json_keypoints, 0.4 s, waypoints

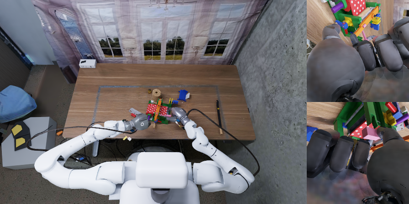R 439 -73 139, 10 45 -89, -98 21 0, 11, tips -60 -150 230, -58 -168 230, -26 -135 139, -12 -143 129, 5 -151 122. L 366 88 191, 65 4 -76, 32 -92 23, 27, tips -68 150 218, -68 185 218, -32 147 125, -13 153 117, 9 153 118. Camera -107 31 1335, 48 0 -88, 1 -100 1
{"right": {"points": [428.0, -127.1, 245.5, 454.6, -76.5, 138.9, 424.4, -70.2, 138.8], "thumb": [-59.7, -150.4, 229.6], "index": [-58.2, -168.2, 229.8], "middle": [-26.0, -134.9, 138.8], "ring": [-11.7, -143.5, 128.8], "little": [5.4, -150.9, 122.4]}, "left": {"points": [288.4, 84.2, 282.2, 373.3, 67.0, 196.0, 358.3, 109.9, 185.3], "thumb": [-68.5, 150.0, 218.0], "index": [-67.6, 184.9, 217.8], "middle": [-31.6, 146.8, 124.9], "ring": [-13.0, 153.3, 116.9], "little": [8.7, 152.7, 118.4]}}

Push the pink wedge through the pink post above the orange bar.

{"right": {"points": [428.0, -127.1, 245.5, 449.3, -75.4, 138.9, 429.7, -71.3, 138.8], "thumb": [-59.9, -150.1, 229.8], "index": [-58.1, -167.9, 229.7], "ring": [-11.8, -143.6, 128.7]}, "left": {"points": [267.2, 47.8, 251.0, 360.0, 9.5, 180.9, 365.0, 57.5, 177.9], "thumb": [-68.4, 150.3, 218.0], "index": [-67.4, 184.3, 217.7], "middle": [-31.6, 146.9, 124.8]}}
